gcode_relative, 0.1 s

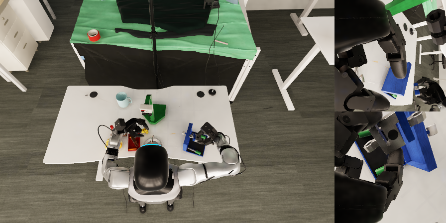R 246 -246 142, -11 77 -63, 94 -13 -31, 42, tips 2 56 132, -1 109 128, -44 44 62. L 263 54 223, -51 -84 -18, -84 53 -8, 34, tips 16 -60 131, 15 -99 133, -33 -36 59. Camera -162 -46 1157, 50 -2 -86, -5 -100 0

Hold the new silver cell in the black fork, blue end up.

T1 G91 G1 X-1.3 Y10.2 Z6.6 A3.3 B1.1 C1.6 S0.0
T2 G91 G1 X0.7 Y-6.5 Z2.5 A-1.5 B-0.1 C-3.2 S40.9
